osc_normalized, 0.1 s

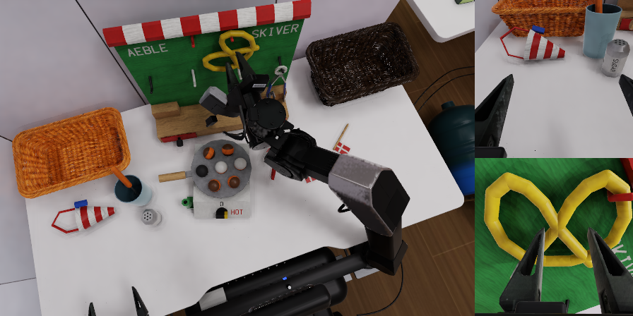R 512 -92 290, 99 0 10, -9 -55 83, 36. L 128 336 111, 100 3 -3, 2 -100 -4, 92. Camera 158 28 845, 26 -9 -96, -33 -95 0

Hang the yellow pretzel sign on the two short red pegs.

[0.011, 0.002, 0.008, 0.000, 0.000, 0.000, 0.21, 0.000, 0.000, 0.000, 0.000, 0.000, 0.000, -1.00]
